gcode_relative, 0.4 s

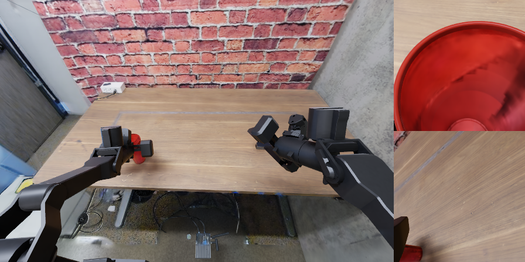R 342 -163 255, 73 41 -55, -14 -69 -71, 86. L 434 293 103, 79 8 -61, 11 -99 0, 86. Camera 17 12 637, 69 3 -73, 3 -100 -1

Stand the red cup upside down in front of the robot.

T1 G91 G1 X-2.7 Y16.0 Z-4.6 A8.4 B0.9 C-1.0 S86.0
T2 G91 G1 X0.7 Y-0.4 Z0.5 A-0.1 B0.1 C-0.2 S71.7
